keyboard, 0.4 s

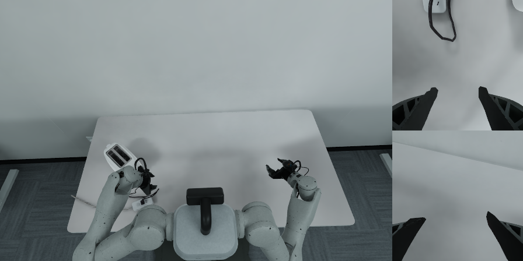R 414 1127 510, -32 56 77, 91 -4 41, 82. L -241 1090 390, 33 91 26, -38 -13 92, 55. Camera 1308, -2 84 55, 100 2 0

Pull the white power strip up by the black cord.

esc
